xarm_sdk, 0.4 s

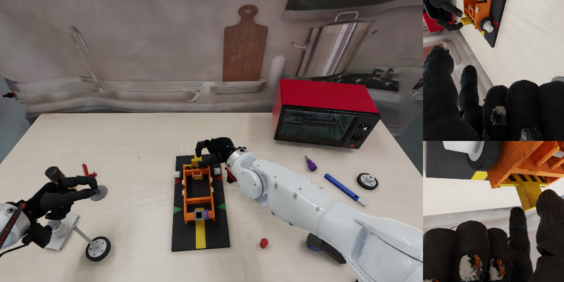R 567 40 104, -9 85 -52, -99 -10 0, 20, tips -3 -139 191, 4 -169 186, -4 -127 90, 6 -125 86, 10 -127 69. L 392 291 210, 26 -96 -11, 78 27 -57, 19, tips -20 145 188, -18 166 179, -11 134 94, -1 132 79, 10 126 67. Camera 93 -15 699, 68 1 -73, 0 -100 -2
right.set_servo_cartesian([567.1, 40.1, 104.4, 179.8, 58.7, -84.2])
right.set_gripper_position(190)
right.move_thumb(-2.7, -139.2, 191.3)
right.move_index(3.7, -169.5, 185.5)
right.move_middle(-3.8, -127.0, 90.2)
right.move_ring(6.4, -125.2, 85.7)
right.move_little(10.3, -126.7, 69.3)
left.set_servo_cartesian([392.5, 291.4, 210.4, -100.5, 54.5, -173.7])
left.set_gripper_position(175)
left.move_thumb(-19.7, 145.2, 187.6)
left.move_index(-17.6, 166.1, 179.4)
left.move_middle(-11.0, 133.8, 94.4)
left.move_ring(-1.4, 131.8, 79.4)
left.move_little(9.8, 125.8, 67.1)

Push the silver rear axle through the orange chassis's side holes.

right.set_servo_cartesian([567.2, 40.2, 104.4, 179.8, 58.8, -84.2])
right.set_gripper_position(222)
right.move_thumb(-2.1, -139.7, 191.0)
right.move_index(4.1, -168.9, 185.1)
left.set_servo_cartesian([347.4, 325.7, 200.8, -112.1, 60.7, -175.3])
left.set_gripper_position(188)
